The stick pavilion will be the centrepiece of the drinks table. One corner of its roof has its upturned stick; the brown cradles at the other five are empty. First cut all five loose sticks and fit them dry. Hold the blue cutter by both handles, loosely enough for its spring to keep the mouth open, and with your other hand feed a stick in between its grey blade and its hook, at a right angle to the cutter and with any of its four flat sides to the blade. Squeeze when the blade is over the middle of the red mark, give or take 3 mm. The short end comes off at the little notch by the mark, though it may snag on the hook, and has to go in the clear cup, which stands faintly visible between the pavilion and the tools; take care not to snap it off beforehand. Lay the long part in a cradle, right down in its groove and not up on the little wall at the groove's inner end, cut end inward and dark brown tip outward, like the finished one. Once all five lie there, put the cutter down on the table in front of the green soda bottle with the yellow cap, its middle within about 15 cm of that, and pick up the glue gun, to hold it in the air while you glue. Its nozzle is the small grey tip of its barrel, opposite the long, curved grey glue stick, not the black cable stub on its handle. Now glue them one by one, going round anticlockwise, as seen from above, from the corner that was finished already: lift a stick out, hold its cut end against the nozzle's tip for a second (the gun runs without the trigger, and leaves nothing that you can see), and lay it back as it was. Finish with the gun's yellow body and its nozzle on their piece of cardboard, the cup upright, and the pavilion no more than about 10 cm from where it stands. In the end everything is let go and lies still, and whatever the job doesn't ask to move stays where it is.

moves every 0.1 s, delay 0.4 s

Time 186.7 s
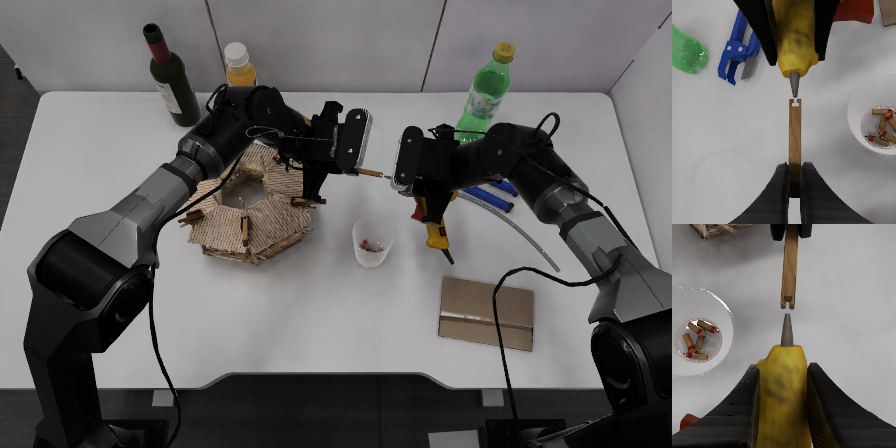C565 R529670350455585528518478596023 L508666354557581514476532408006

L500503501
hold
hold
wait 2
L501499500
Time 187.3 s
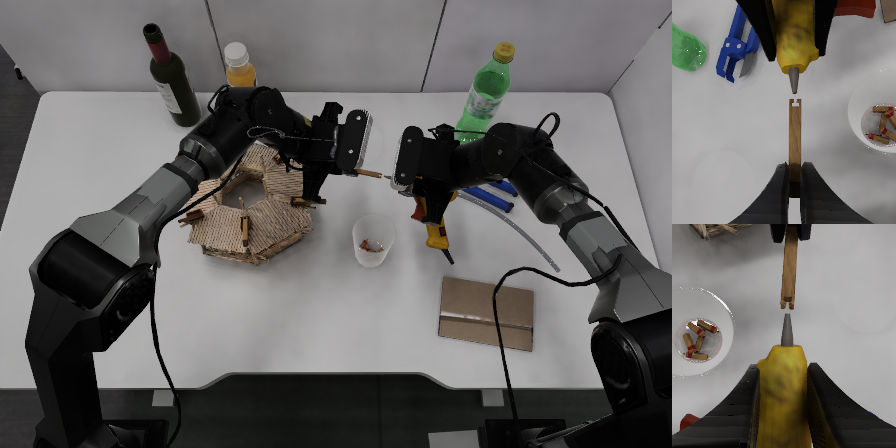C565 R529670350455585528518478596023 L508667355556582514476532408006

L502499499
L502499499
L503500499
L503499499
L503500499
L502500499
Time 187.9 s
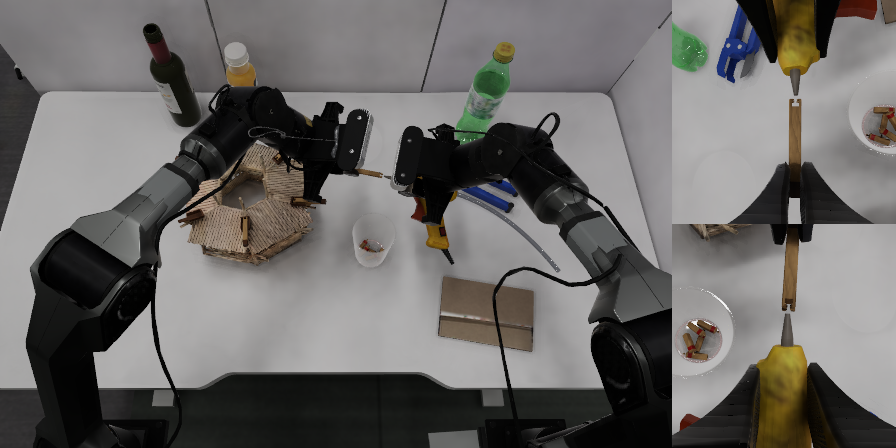C565 R529670350455585528518478596023 L509667355556581514476532408006

L502500499
hold
L501500498
hold
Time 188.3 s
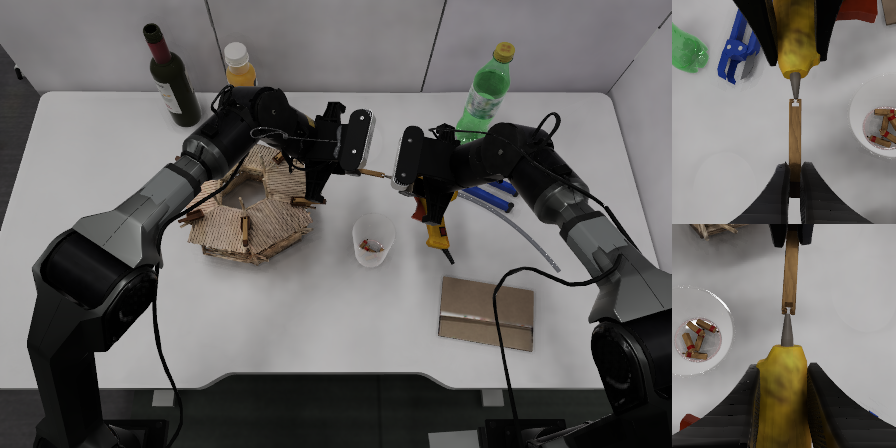C565 R529670350455585528519478596023 L509667355556582514476532408006

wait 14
L493500503
L485500506
L472495509501497501495
L461490513502494503495
L465490513502493502495
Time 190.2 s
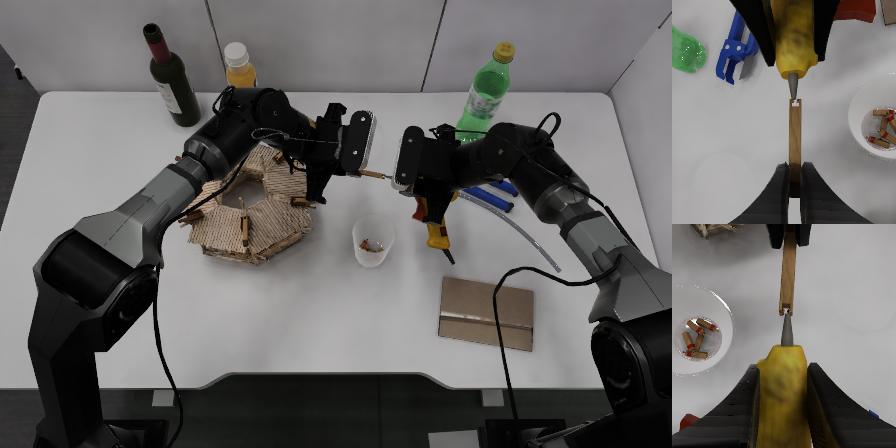C565 R529670350455585528518478596023 L509667354556582514476532408006

L463493505500492505495
L458496496498490507495
L453497491496489509495
L463497494497492507495
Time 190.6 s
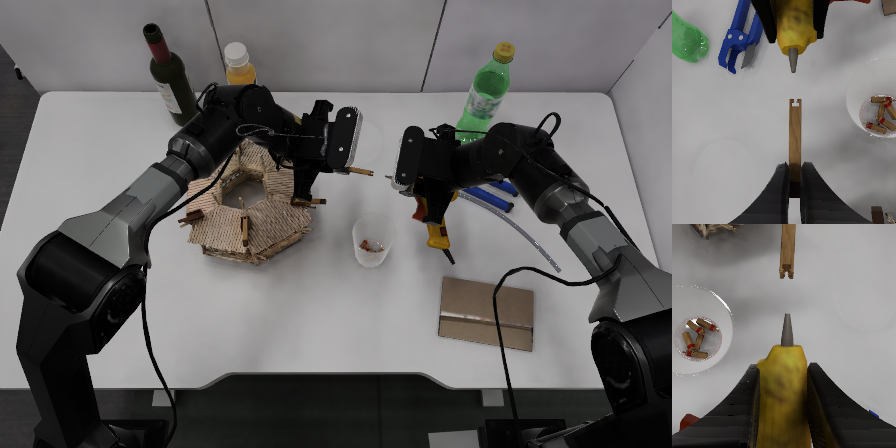C565 R529670350455585528518478596023 L504665355556582516478533408006

L463499491497492507495
L462502485496491508495
L458503479495490510495
L465502485497492508495
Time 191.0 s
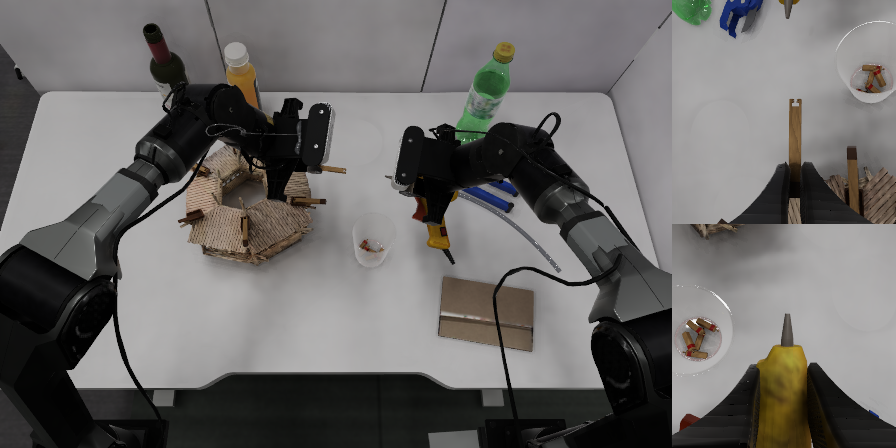C565 R529670350455585528518478596023 L493663353549585519484530406006

L463500487497491507495
L459498487498489507495
L454497485498487508495
L463498489498490507495
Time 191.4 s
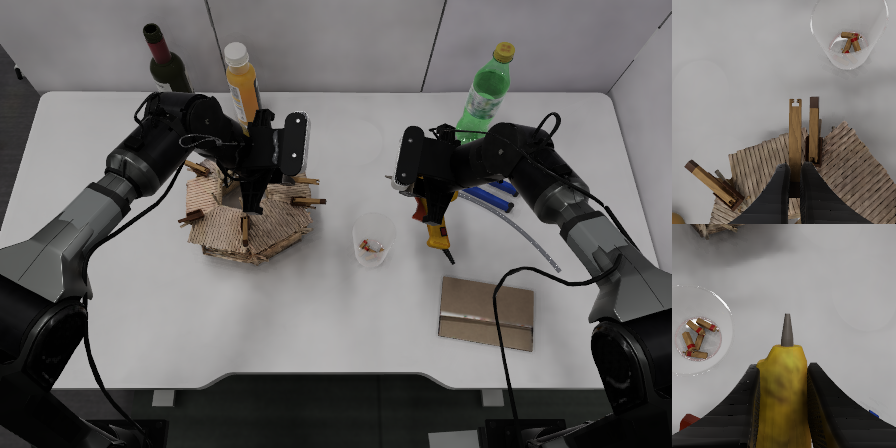C565 R529670350455585528518478596023 L483663347541589519490525404006

L461498492498489507495
L457498493498487507495
L451498491498484507495
L463499495499488505495
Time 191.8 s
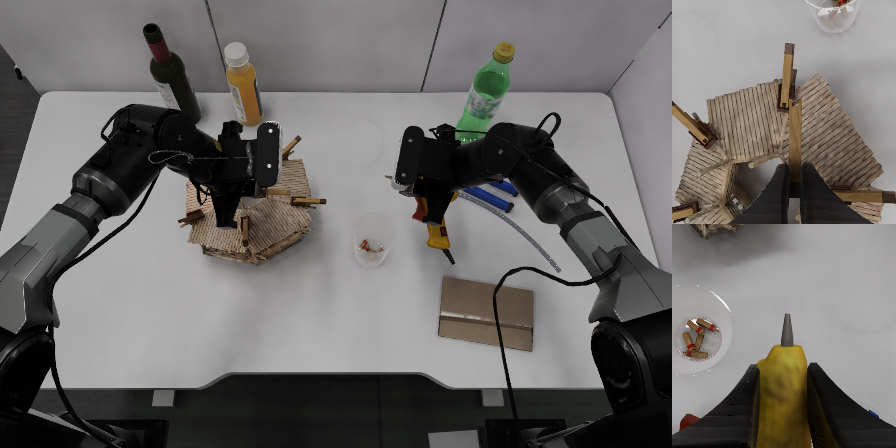C565 R529670350455585528518478596023 L472662342534592520499522402006

L462501496498486505495
L457503497496483506495
L458503497496484506495
L458509498494482506495
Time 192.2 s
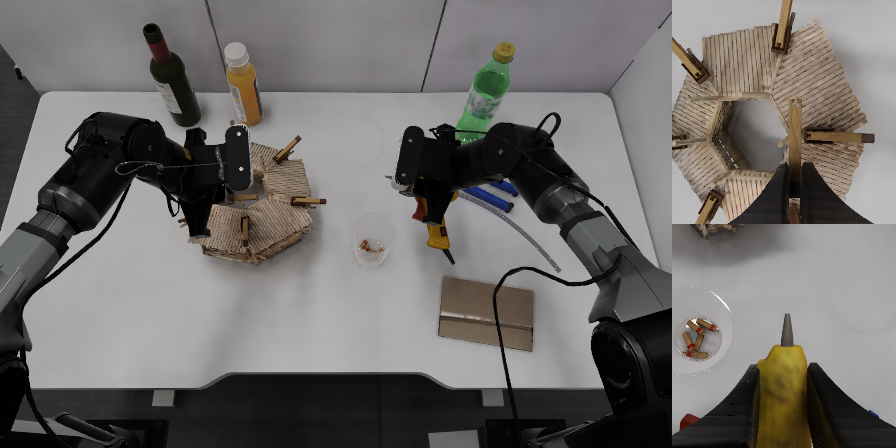C565 R529670350455585528518478596023 L460661338526594522510520403006

L460514499493482505495
L467513500493485504495
L474516501492487504495
L479520502492489503495
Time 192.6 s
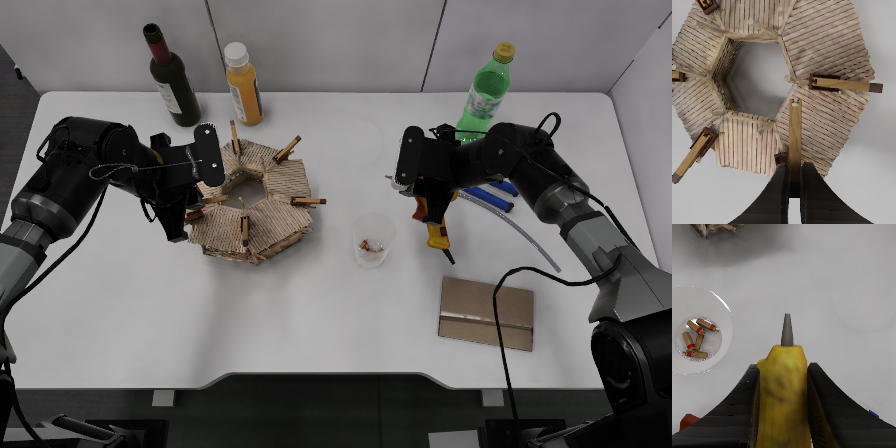C565 R529670350455585528518478596023 L450661337518596523525518405006

L481521502492490503495
L484519502494493503495
L487517502495495503495
L489515501496497502495
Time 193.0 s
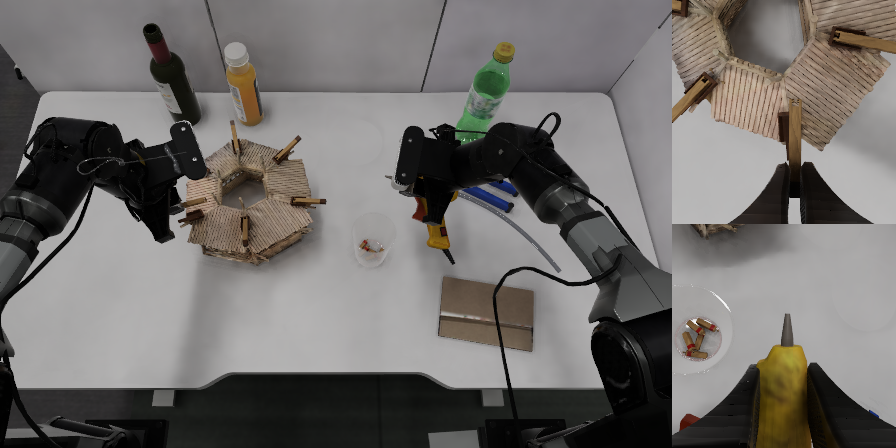C565 R529670350455585528518478596023 L442665336513597519539512409006

L490513502498497502495
L490512503499498502495
L491512503
L490513503
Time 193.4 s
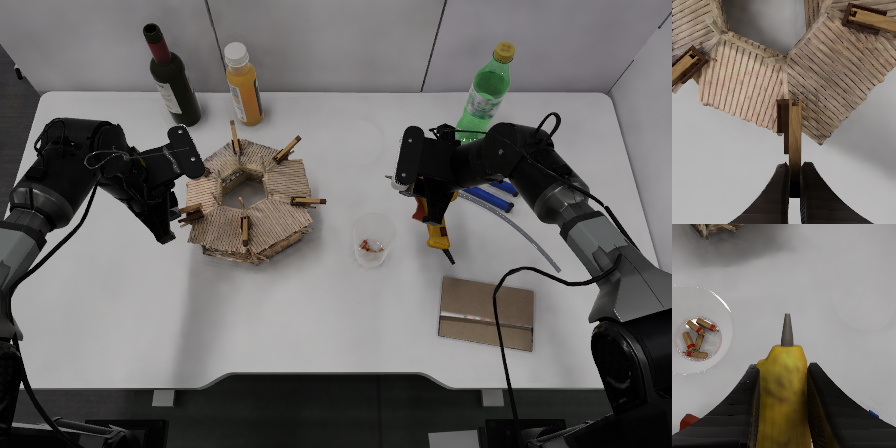C565 R529670350455585528518478596023 L440670336511599513544507411006

L491511503
L491508504
L492506504
L492505503
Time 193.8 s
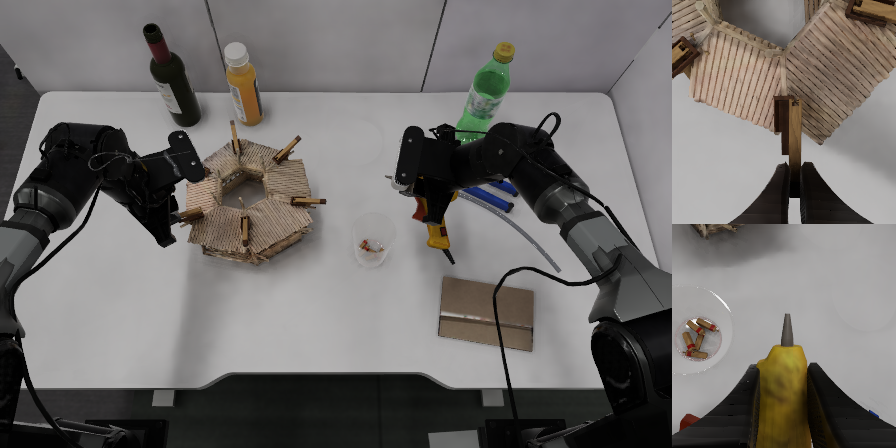C565 R529670350455585528518478596023 L439672336510599512545506411006

L492505503
L493505503
L494504502
L496502502
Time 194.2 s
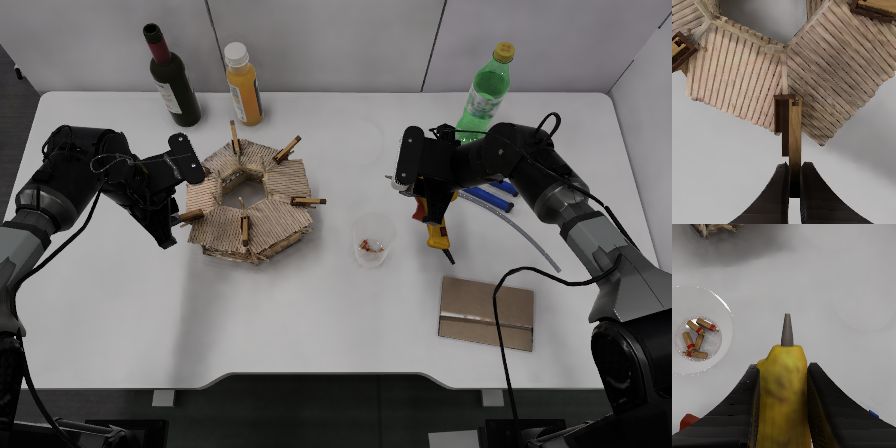C565 R529670350455585528518478596023 L439674336510599512546506411006

L497501501
hold
hold
hold
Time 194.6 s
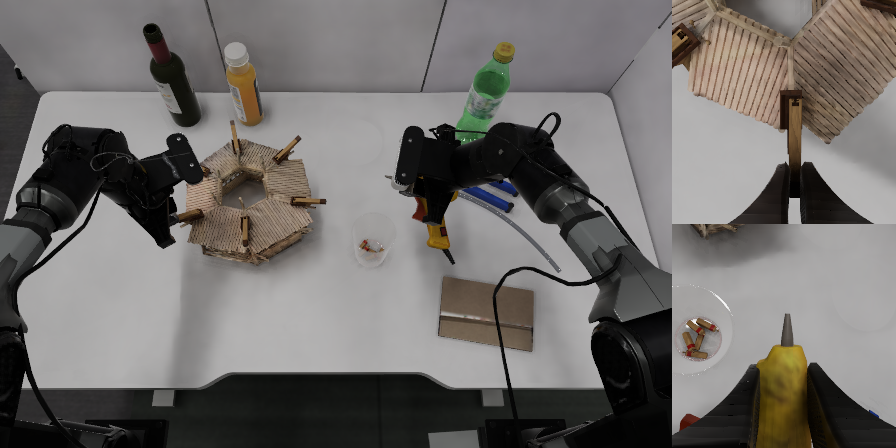C565 R529670350455585528518478596023 L437675336509599512547506412006

hold
L501500500500499500495
L501501501500497500495
L501503500
L501504500
L500505499
L500505499
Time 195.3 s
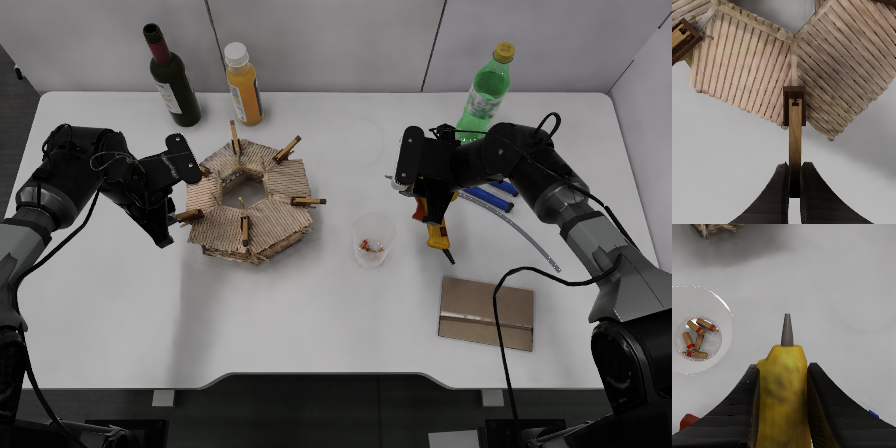C565 R529670350455585528518478596023 L437675337509599512546507412006

L501505499
L501504499
L502503499
L502502499
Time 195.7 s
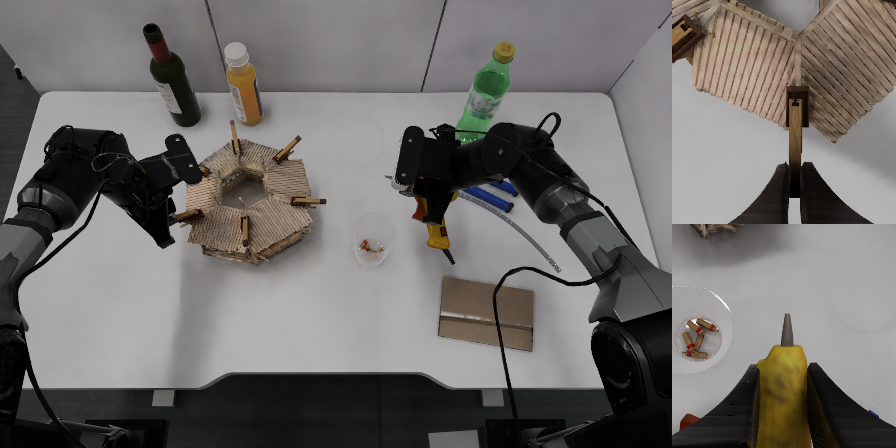C565 R529670350455585528518478596023 L436676337508599512548507412006

L503501500
L503501500
L502501500
L502500500
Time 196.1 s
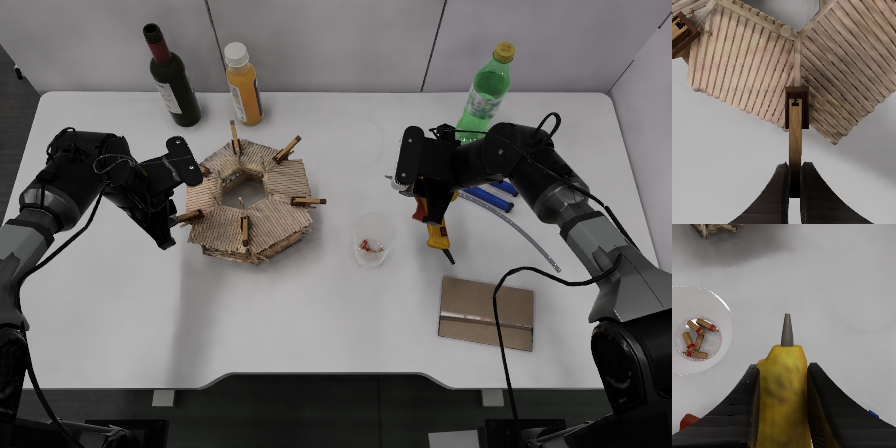C565 R529670350455585528518478596023 L436677337508599512548507413006

L502500500
L502500500
hold
hold
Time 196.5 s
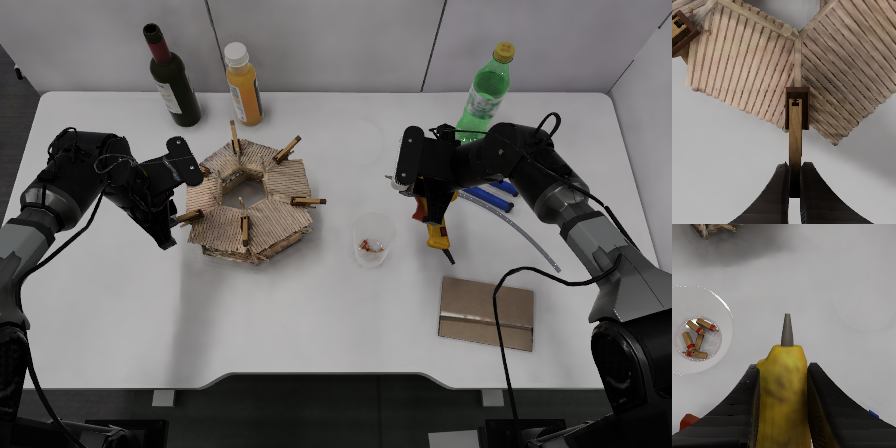C565 R529670350455585528518478596023 L436677337508599512548507413006

hold
hold
hold
hold
R503502497498498497490 L500499500500500500516
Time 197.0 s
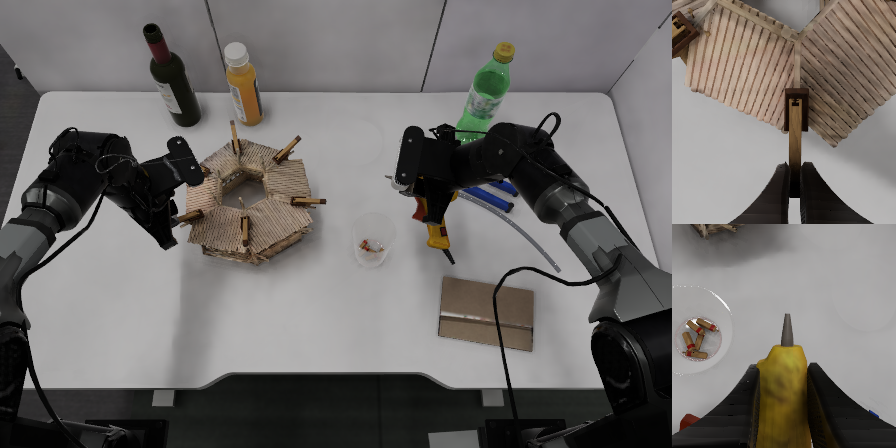C565 R529670350455585528518478596023 L437677337508599512549507413006

R507505494496497494490 L500499500500500500516
R510507491494495492490 L500499500500500500511
R513511488491495490490 L500498500
R510509490493496492490 L502490501500499499500
R507507492495498495490 L504483501500498499500
R504505495497499497490 L508484499500491498505
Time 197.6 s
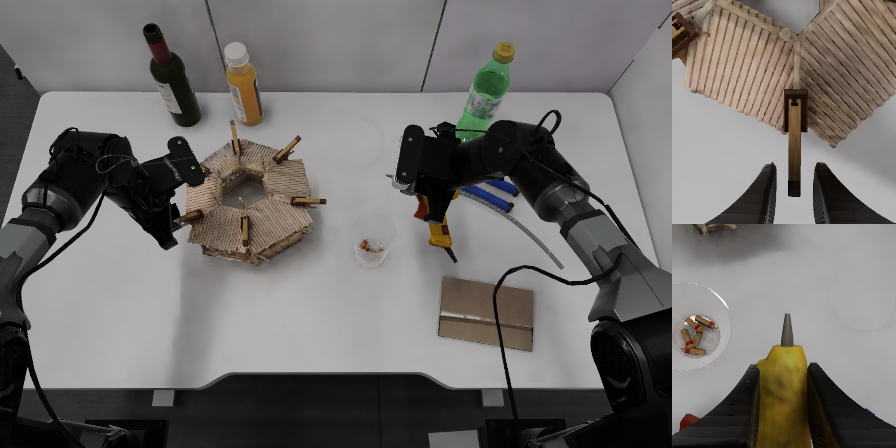C565 R530670350456586527516478596023 L437677337508599512549506413020

R503504496497500498490 L512488494499485498505
R503504496497500498490 L515490493499479497505
R503504496497499498490 L516490493500477496500
R502503497 L517490493499475496500
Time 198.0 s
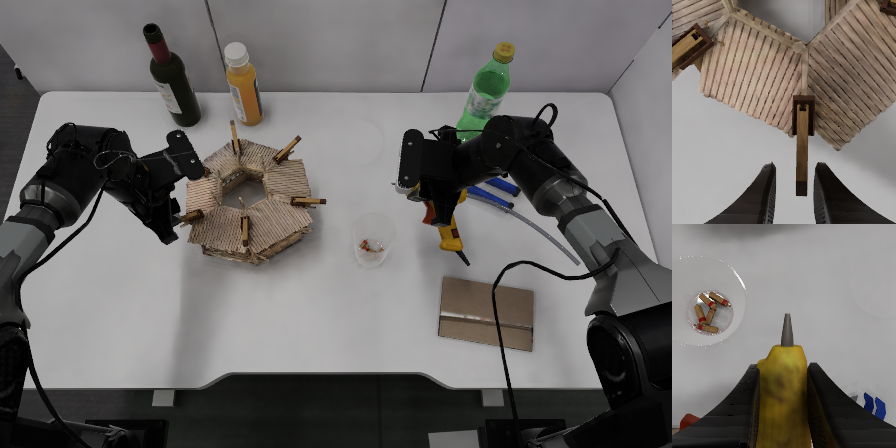C565 R532671348461589522512482598023 L438675338509599513551507414022

R501502498 L518491492498475496500
L520491491498475496506
L521490492499475496506
L522491492500475496507
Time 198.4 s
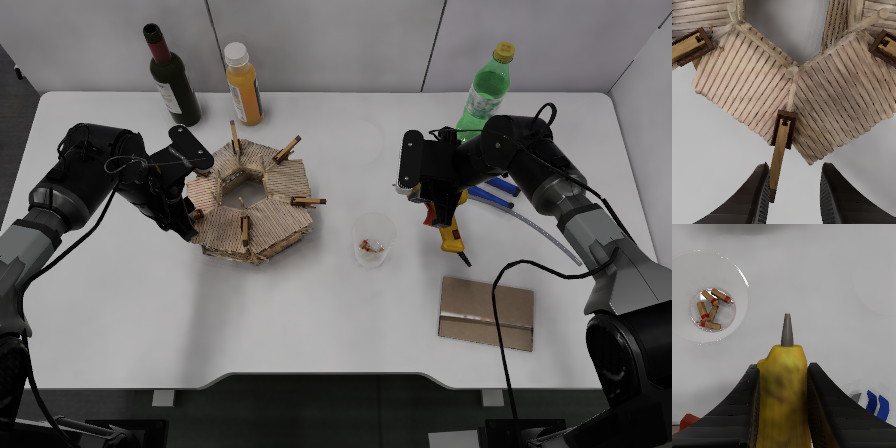C565 R532672347462590520511483598023 L443673336509599514568504427027

L522491492500474496500
L521492492501474495505
L520493492501475495500
L518493493501476495500
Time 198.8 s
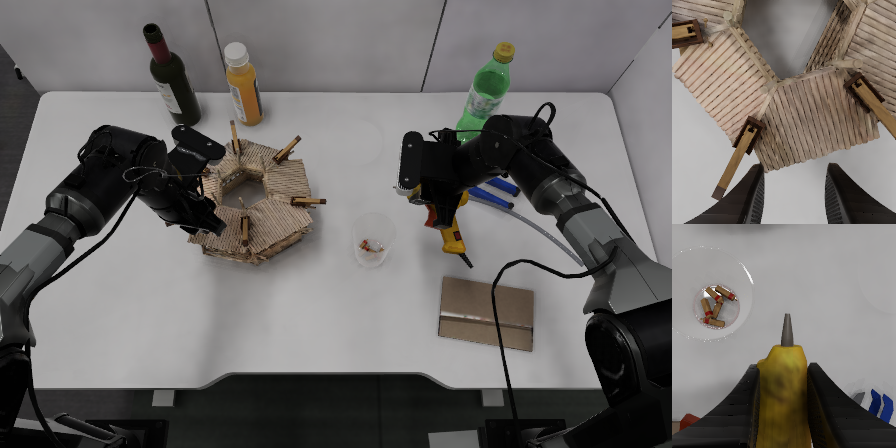C565 R533672347462591519511484598023 L450671333509599514586499449034

L516494494500478496500
L511495496500483497500
L509494497500485498500
L507495498499487498500
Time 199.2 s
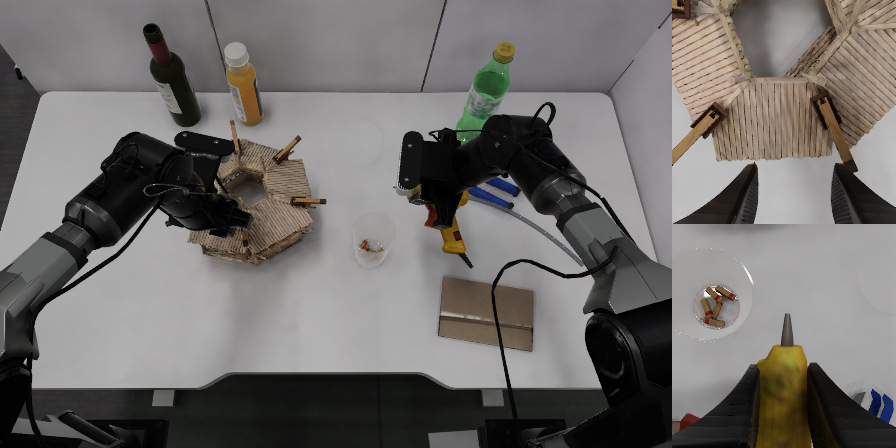C565 R533672347462591519511484598023 L457670330509598516597496475040

L507495497498487499500
L506497497498489500500
L505500496497489500500
L505502497497488501500
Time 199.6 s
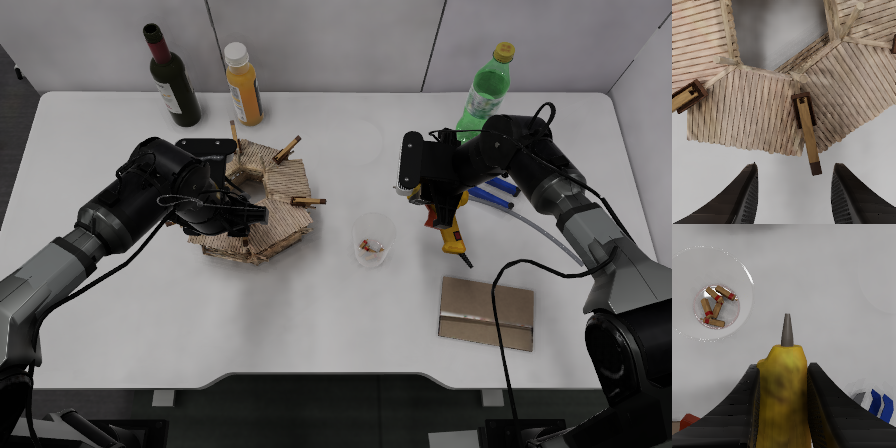C565 R533672347462591519511484598023 L462669329509598517600492495040

L503502498498492501500
L501501498499495501500
hold
L498500499
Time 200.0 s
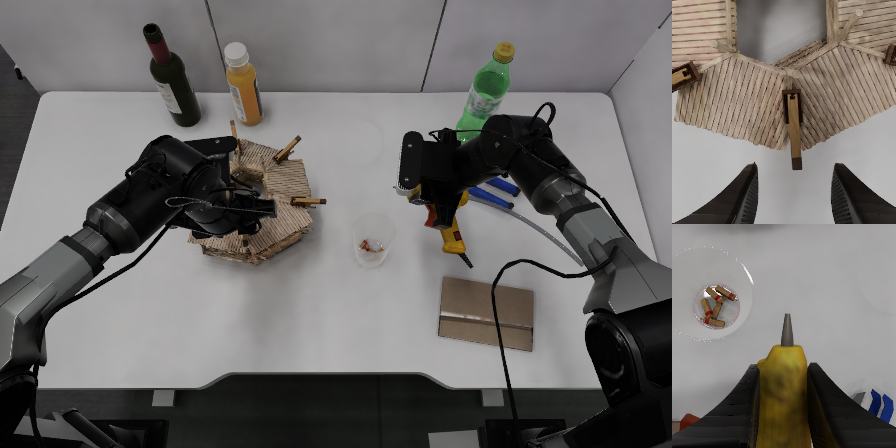C565 R533672347462591519511484598023 L465668328508598517599491508040

L498500499
L498500499
hold
hold
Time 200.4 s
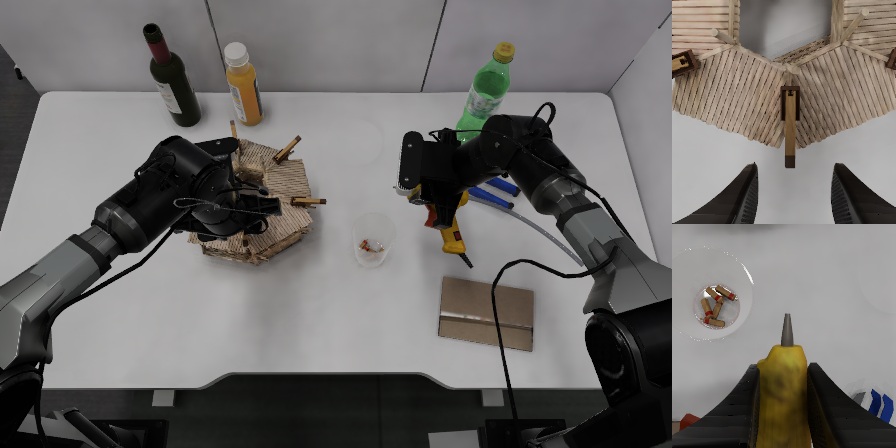C565 R533672347462591519511484598023 L466668328506598516599491514040

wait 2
L500507501499500500489
L500513502499500500489
L500516502499499500495
L500516502499499500495
L500514503500499500495
L500512503
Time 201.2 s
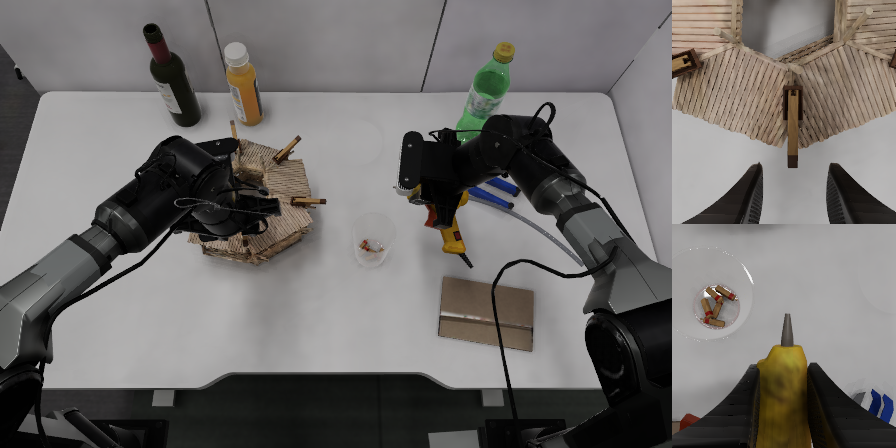C565 R533672347462591519511484598023 L465669327505599515599492514032

L500510502
L500510502
L500511503
L500510503
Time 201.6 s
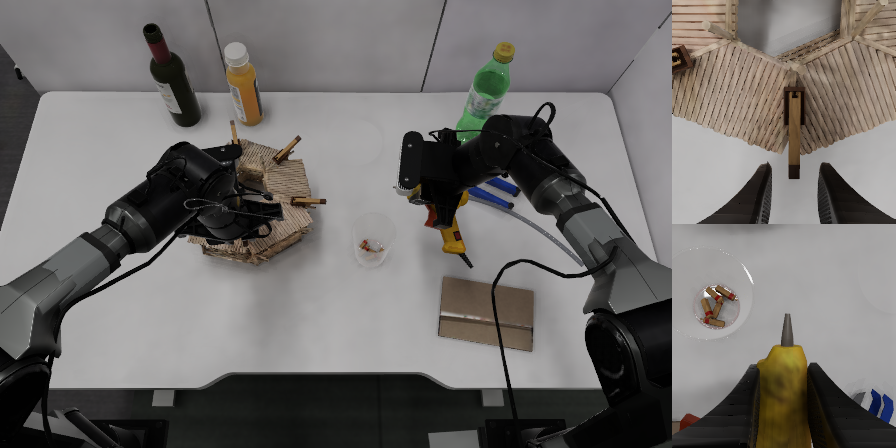C565 R533672347462591519511484598023 L465673327505599514599493515025

L500507502
L499505502
L499503501
L499503501
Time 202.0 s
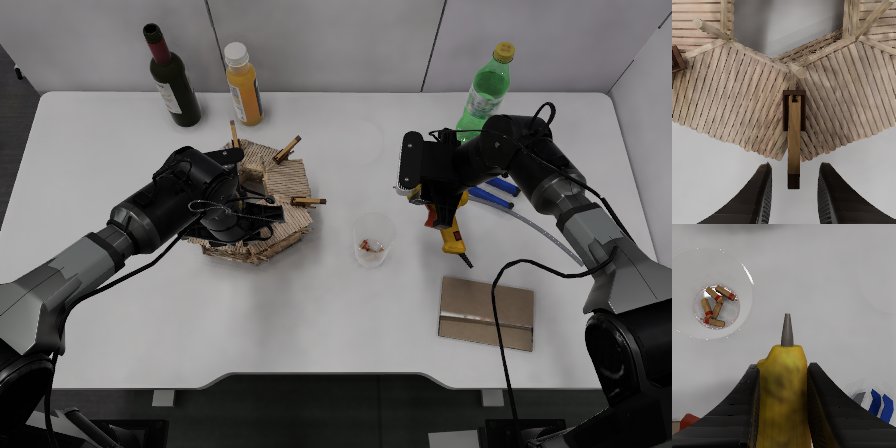C565 R533672347462591519511484598023 L466675328505599514599493515025

L499503501
L499503501
L499502501
hold
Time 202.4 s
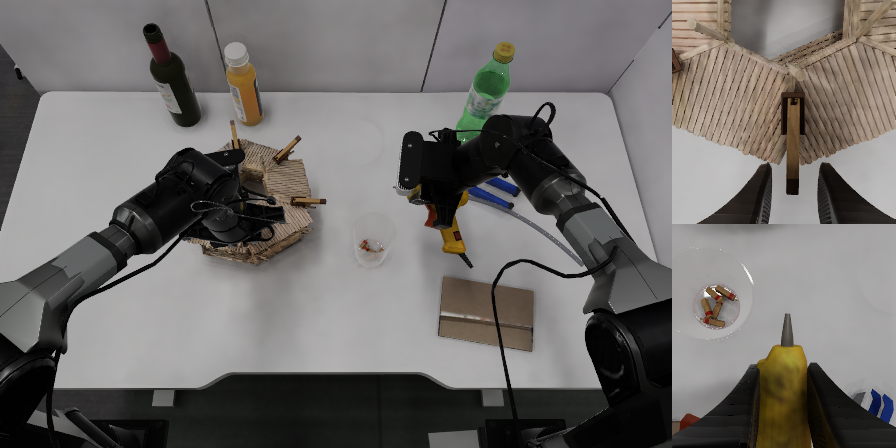C565 R533672347462591519511484598023 L466676328505599514599493515025

hold
hold
hold
L500500500499500500475
